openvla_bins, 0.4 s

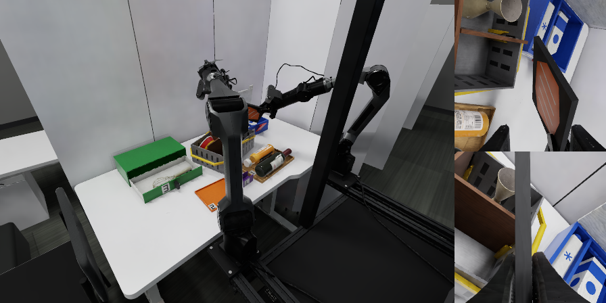R 156 -198 1081, -73 21 65, 15 -88 45, 8. L 2 -216 960, 28 19 94, 19 -97 14, 34. Camera 662, 0 -84 -54

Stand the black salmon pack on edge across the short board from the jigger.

114 136 117 149 99 134 0 128 129 128 128 128 128 90
